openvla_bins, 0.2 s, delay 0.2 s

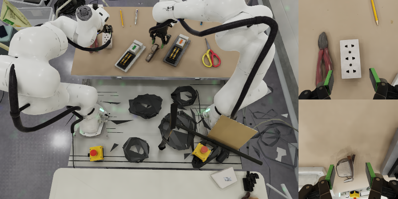R 58 -365 1150, -16 61 78, 86 47 -20, 58. L -290 -421 1087, -2 -13 99, 100 -8 1, 70. Camera 987, -2 -35 -94

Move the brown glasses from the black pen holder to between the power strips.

128 122 113 128 128 128 180 128 128 128 128 128 128 216
